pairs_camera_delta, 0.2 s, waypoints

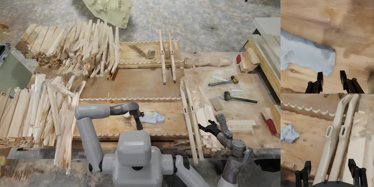R 432 200 972, -27 -32 91, 94 -29 17, 72. L -1 198 1236, 20 37 91, -95 29 9, 34. Camera 1207, -2 -52 -85

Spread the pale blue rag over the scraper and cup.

R: grip=+1 | L: position x=+2 y=+3 z=+3 rotation rx=+0.5 ry=+0.5 rz=+1.4 grip=+1
